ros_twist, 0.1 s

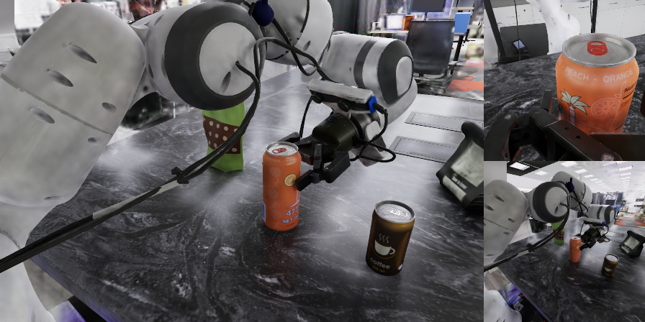R 426 -86 102, -92 26 -28, 28 96 -3, 87. Camera 18 -372 390, 66 60 -46, 66 -75 -4

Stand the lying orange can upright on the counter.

twist: {linear: {x: 0.091, y: -0.027, z: 0.085}, angular: {x: -0.18, y: -0.61, z: 0.01}}
gripper: {position: 0.087}
